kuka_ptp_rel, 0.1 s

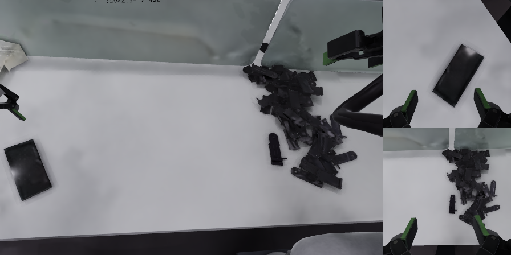R joints -2 -63 -7 -160 -2 125 -5, 349 -352 406, 48 2 -88, 1 -100 -1, 91. L joints -66 -33 88 -150 15 129 126, 354 336 121, -17 -42 -89, -88 48 -6, 90. Camera -3 20 742, 51 -16 -84, -8 -99 14

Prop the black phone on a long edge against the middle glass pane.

L: PTP_REL {A1 -5.43, A2 -1.29, A3 4.43, A4 1.39, A5 3.09, A6 -0.52, A7 2.21}
